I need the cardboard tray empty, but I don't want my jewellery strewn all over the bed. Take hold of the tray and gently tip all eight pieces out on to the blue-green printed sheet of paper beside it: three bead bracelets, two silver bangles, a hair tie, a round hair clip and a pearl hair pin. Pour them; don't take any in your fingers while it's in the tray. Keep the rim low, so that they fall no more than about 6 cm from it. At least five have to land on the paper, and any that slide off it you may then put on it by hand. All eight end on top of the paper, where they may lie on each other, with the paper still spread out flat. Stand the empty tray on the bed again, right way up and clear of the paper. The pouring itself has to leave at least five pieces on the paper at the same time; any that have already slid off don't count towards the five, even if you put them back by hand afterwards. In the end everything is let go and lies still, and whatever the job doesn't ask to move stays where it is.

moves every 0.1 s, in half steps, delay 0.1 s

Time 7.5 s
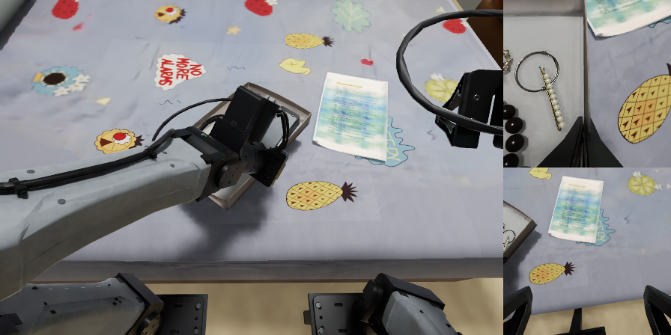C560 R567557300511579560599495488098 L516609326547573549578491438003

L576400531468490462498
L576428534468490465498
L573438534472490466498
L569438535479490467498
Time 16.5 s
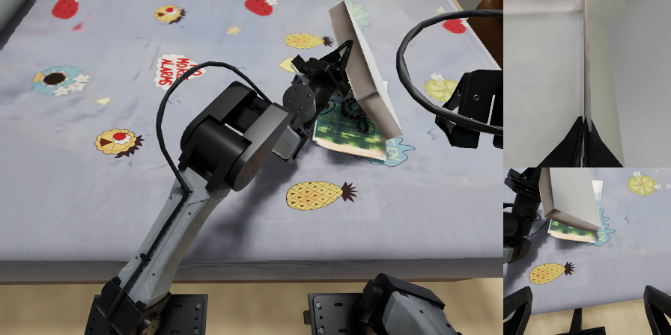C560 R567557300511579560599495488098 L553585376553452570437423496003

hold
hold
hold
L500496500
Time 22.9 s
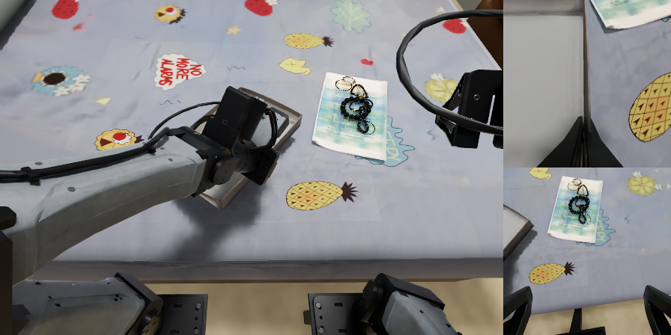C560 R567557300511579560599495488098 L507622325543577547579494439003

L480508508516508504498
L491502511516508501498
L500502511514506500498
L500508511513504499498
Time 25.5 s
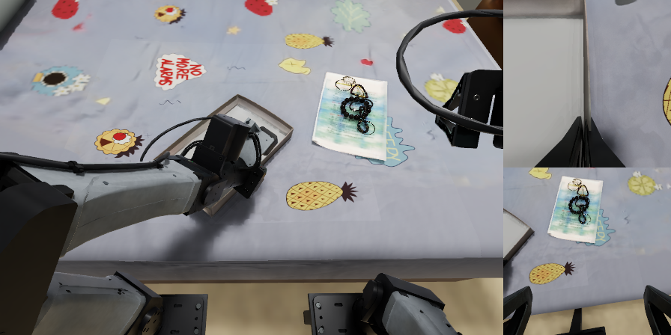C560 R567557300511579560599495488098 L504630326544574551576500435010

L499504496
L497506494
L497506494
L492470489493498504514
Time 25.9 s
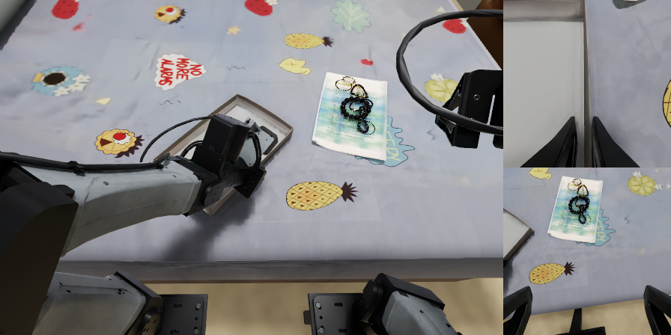C560 R567557300511579560599495488098 L504630326544573552576500435015

L484436482490498507514
L469398463483500514519
L459370450477500520512
L438384424465500530520
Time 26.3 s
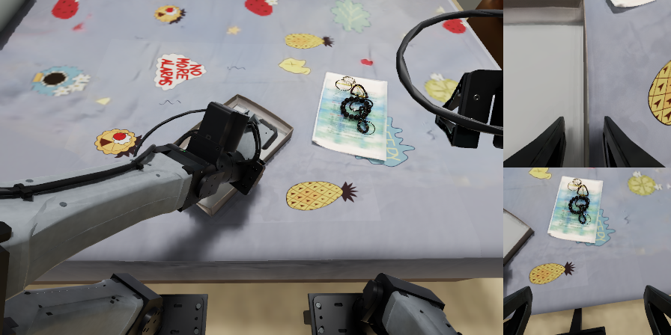C560 R567557300511579560599495488098 L503620324542576549576500435037

L415412398452500540514
L425464408453500535507
L444496426465500527500
L463514449476500518500
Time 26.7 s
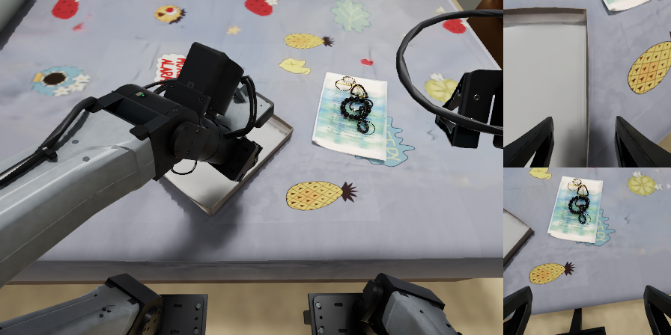C560 R567557300511579560599495488098 L495604315532587537577500436054

L477506469486500511500
L486496483494500506500
L492492489
L496490496
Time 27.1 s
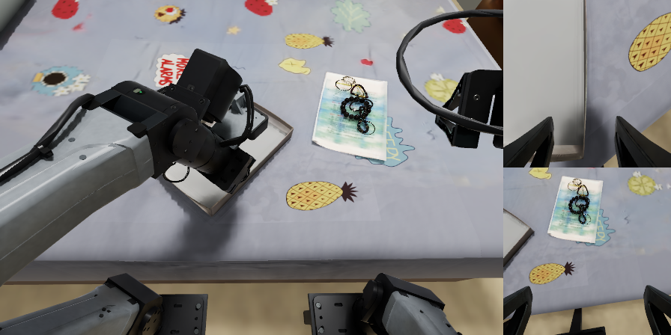C560 R567557300511579560599495488098 L493606311528591532577499436054

L499486501
L501486504
L501490504
L501496501
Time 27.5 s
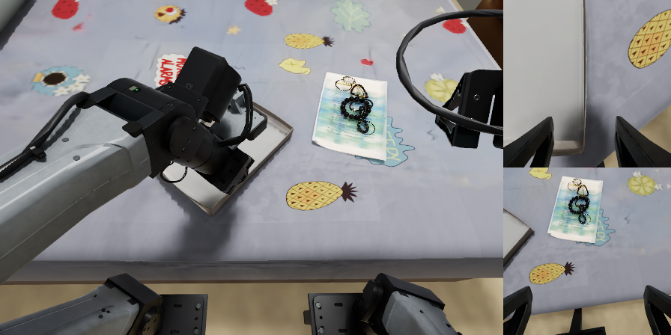C560 R567557300511579560599495488098 L492605311527591532577500436054

hold
hold
hold
hold
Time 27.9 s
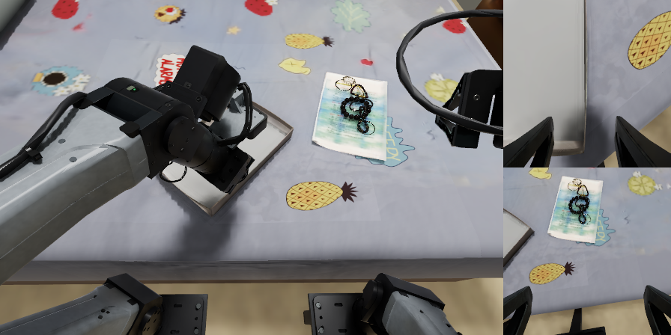C560 R567557300511579560599495488098 L492604311528591532577500436054

hold
hold
hold
hold
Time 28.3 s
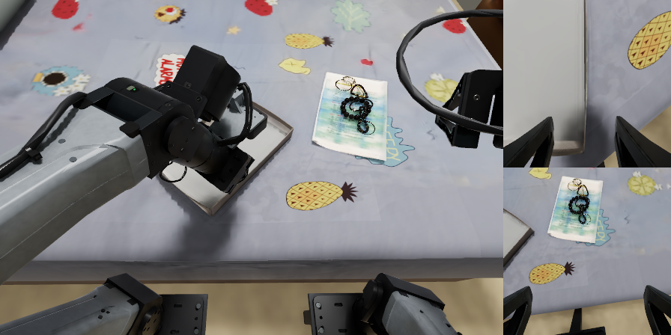C560 R567557300511579560599495488098 L492604311528591532577500436054

hold
hold
hold
hold
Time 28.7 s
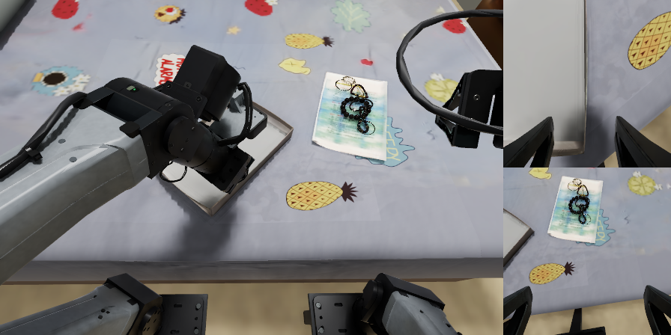C560 R567557300511579560599495488098 L492604311528590533577500436054

hold
hold
hold
hold
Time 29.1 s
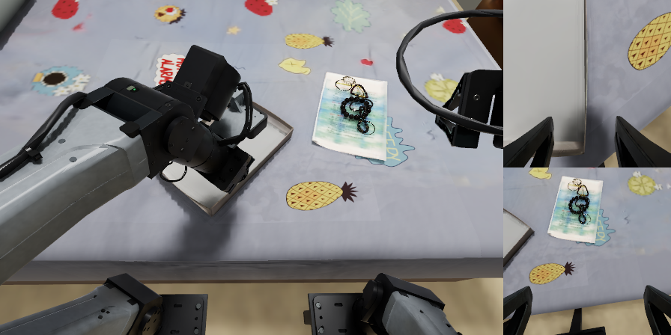C560 R567557300511579560599495488098 L492604311528590533577500436054

done
